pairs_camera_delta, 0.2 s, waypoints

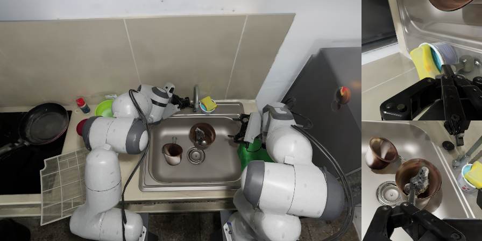R 257 37 1140, -69 -6 72, 30 -93 21, 87. L 64 -85 1305, 80 18 57, -60 30 74, 1. Camera 1208, -1 -50 -87

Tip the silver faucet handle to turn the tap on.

R: position x=+0 y=+0 z=+0 grip=+1 | L: position x=+32 y=-5 z=+20 rotation rx=-0.6 ry=-0.3 rz=-1.6 grip=-1
